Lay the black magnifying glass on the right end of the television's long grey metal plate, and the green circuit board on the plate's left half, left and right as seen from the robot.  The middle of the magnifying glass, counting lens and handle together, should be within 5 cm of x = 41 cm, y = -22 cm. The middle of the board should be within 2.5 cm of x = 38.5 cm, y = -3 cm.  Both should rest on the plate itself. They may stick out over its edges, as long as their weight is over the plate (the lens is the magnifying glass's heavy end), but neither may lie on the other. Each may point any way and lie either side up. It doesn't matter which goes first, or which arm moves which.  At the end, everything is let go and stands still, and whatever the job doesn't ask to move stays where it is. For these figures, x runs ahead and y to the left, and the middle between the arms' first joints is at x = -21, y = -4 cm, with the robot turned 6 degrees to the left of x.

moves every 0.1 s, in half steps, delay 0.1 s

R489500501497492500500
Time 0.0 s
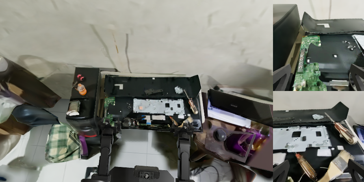C562 R578795347509535593600499491099e579793226 L459794353504534594600500496100e443793233

R476500504494484501500
R468498508492474501500 L497500500494498501500
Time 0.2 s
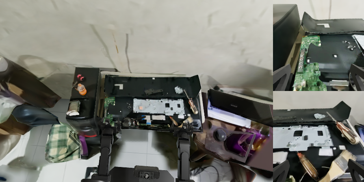C562 R576796347505537593600499495099e579793226 L459794353504534594600500496100e443793233

R461494510488468498500 L498500503492498501500
R460488514491466495493 L498492506492498501500
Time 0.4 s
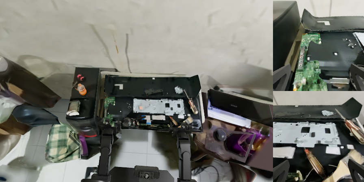C562 R572796347495541591600500505099e583792227 L459796352503538592600500496100e443793233

R458488515492466497493 L498486509492496501500
R459496513490466497493 L497484510492496501500
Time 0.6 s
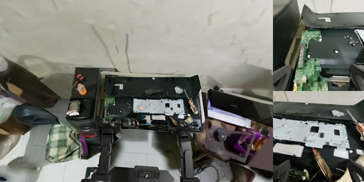C562 R568795348484543589598499518094e587791230 L458796352502542591600500497100e443793234

R459500513488466496500 L501486508492498501500
R460502514488466493494 L501486508492498501500
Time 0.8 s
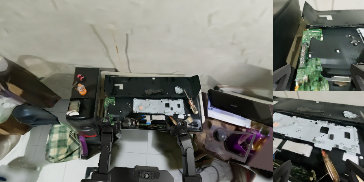C562 R563795349473547584595500530090e591790234 L458796353501546589600500498100e443793236

R459502513489466494500 L499486507490496500500
R462502513489468494495 L500484510492496501500
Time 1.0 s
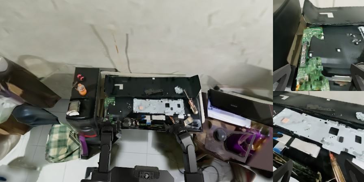C562 R558794349464550578591499542087e595788238 L458796353500551586600501499100e443793238

R463504511488468493500 L503484510492496501500
R462504513489466491495 L503488510492498501500
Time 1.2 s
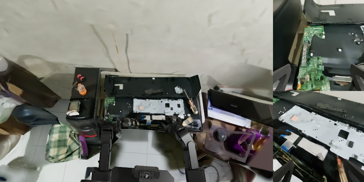C562 R553795350455554572585500553084e598787244 L457796354498554584600501501100e444794240

R463504514490466490500 L505488509492498501500
R464504513490468490494 L504490508490498500500
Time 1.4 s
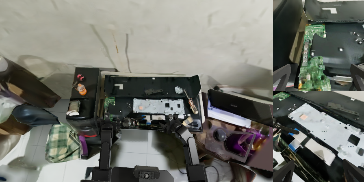C562 R548794351448557563577499564081e600784250 L457795354497558581600502502100e444794242

R464504513489468488500 L505490509490498500500
R464506513489468488495 L504490508490498500500
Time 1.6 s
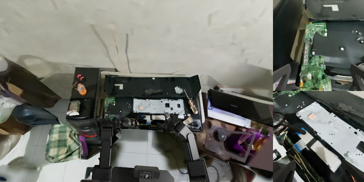C562 R543794351443561555568499573077e601782256 L456795355496562579600503503100e444794245

R466504514492468488500 L504490508490498500500
R466506511492468488495 L504494508490498500500
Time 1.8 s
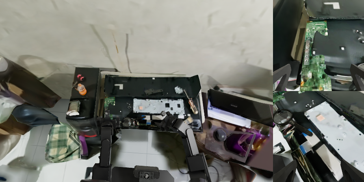C562 R539794352439564546559499581074e602780263 L456795355496565576600503503100e445793247

R464506513492468488500 L504492508489498501500
R463506514492468488495 L504494508489498501500
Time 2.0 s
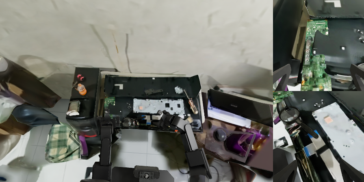C562 R535794352436568536548498588071e602777270 L456794355495568573600503504100e445793249

R460506514492468488500 L505494509490498500500
R453504511493468489495 L504498508487498500500
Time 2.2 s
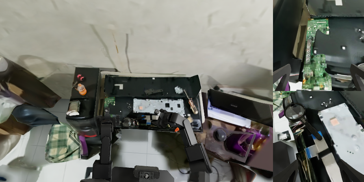C562 R531795353436572527537498593068e602773277 L456793356494571570600504505100e445793252

R450504511494468488500 L505498509489498501500
R453502511494468488494 L505498509489498501500
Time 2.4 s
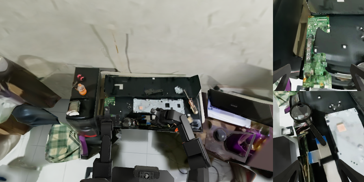C562 R527795354436574518525498597065e599769284 L455793356493574567600504506100e445793254

R454500512494468488500 L507500508487498500500
R456502514496468486495 L504498508487498500500
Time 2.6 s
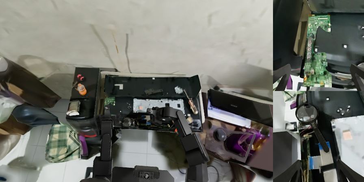C562 R522795354437577509512498599061e596766291 L455793356492577563600505506100e445792257

R456504514496468486500 L504498508487498500500
R474502510496482492500 L504500508494498501500
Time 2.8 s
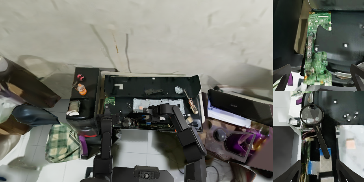C562 R517795355440580501499498600058e592761297 L455793357491580559600505507100e446792259

R478504511498486493500 L505500507494500501500
R481508505499480492500 L506502502490500500500
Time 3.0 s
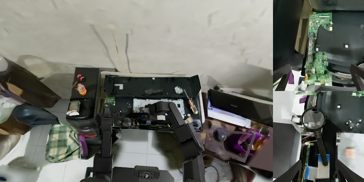C562 R514795356442581496492499600057e588758302 L455792357491581558600506508100e446791261

R473502512499482489500 L504498508492500501500
R477494510501490493500e482462532 L504498508
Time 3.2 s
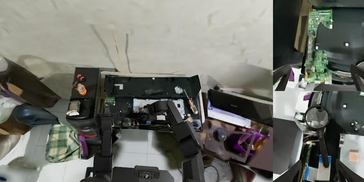C562 R512796356444583492485500599057e586756305 L455792357491583555600506508100e446791262

R489502507501492493493e492464527 L503502505496500502500
R501508506502490488493 L503502502
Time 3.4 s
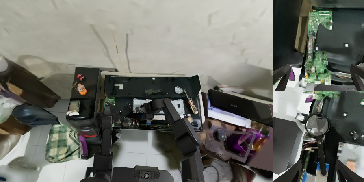C562 R508795356445583489480499598056e583752308 L455792358490584554599506508100e446791264

R497504510502492491500 L503498505496500499500
R485498509501490496500 L503498502494498501500e516500512
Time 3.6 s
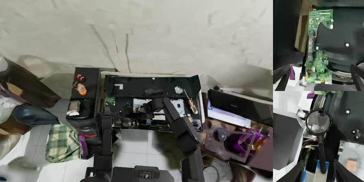C562 R510796356448585488478500597051e582750309 L455792358490584553599507508100e446791264

R479498504501488496500e476462527 L503498505e517500511
R485498509501490493500e482456529 L508502503495500496500
